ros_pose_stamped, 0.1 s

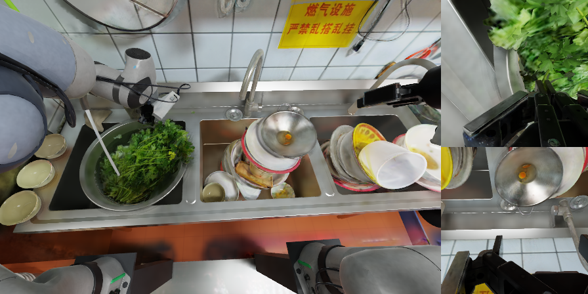R 353 -404 634, 51 2 -86, -1 100 1, 88. L 589 266 282, 1 18 -98, -90 42 7, 5. Camera 74 -3 937, 50 -6 -87, -6 -100 3
right_pose: {position: {x: 0.3529, y: -0.4041, z: 0.6337}, orientation: {x: -0.003, y: 0.964, z: 0.008, w: 0.267}}
right_gripper: {position: 0.0880}
left_pose: {position: {x: 0.5887, y: 0.2656, z: 0.2819}, orientation: {x: -0.533, y: 0.841, z: 0.075, w: 0.054}}
left_gripper: {position: 0.0054}

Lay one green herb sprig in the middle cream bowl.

left_pose: {position: {x: 0.5821, y: 0.2687, z: 0.2870}, orientation: {x: -0.531, y: 0.842, z: 0.076, w: 0.055}}
left_gripper: {position: 0.0049}
